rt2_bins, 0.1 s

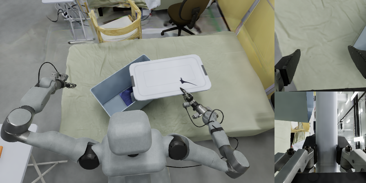R 452 -393 375, 88 48 0, 0 -1 100, 22. L 571 449 400, 48 -14 -87, -34 -94 -3, 74. Camera -127 -26 1530, 46 -3 -89, -9 -100 -2

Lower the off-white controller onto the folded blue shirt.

0 129 148 127 128 129 139 255 128 128 128 128 128 128 68
